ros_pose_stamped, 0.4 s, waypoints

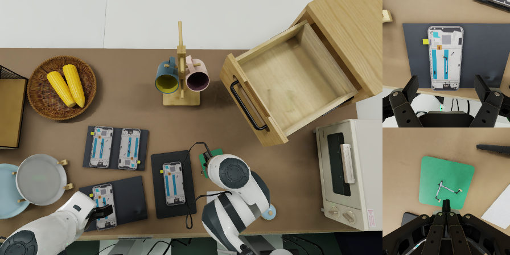R 443 -76 51, 2 2 -100, -89 -46 -2, 2. L 305 339 99, 0 0 -100, 18 -98 0, 88. Camera 468 28 873, 16 -4 -99, -2 -100 3
right_pose: {position: {x: 0.4433, y: -0.0763, z: 0.0506}, orientation: {x: -0.853, y: 0.522, z: -0.001, w: 0.013}}
right_gripper: {position: 0.0015}
left_pose: {position: {x: 0.3048, y: 0.3386, z: 0.0994}, orientation: {x: 0.996, y: 0.088, z: 0.000, w: 0.002}}
left_gripper: {position: 0.0876}

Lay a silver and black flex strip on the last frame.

right_pose: {position: {x: 0.4207, y: -0.0040, z: 0.0589}, orientation: {x: -0.979, y: 0.204, z: 0.002, w: 0.001}}
right_gripper: {position: 0.0000}
left_pose: {position: {x: 0.3048, y: 0.3386, z: 0.0995}, orientation: {x: 0.996, y: 0.088, z: 0.000, w: 0.002}}
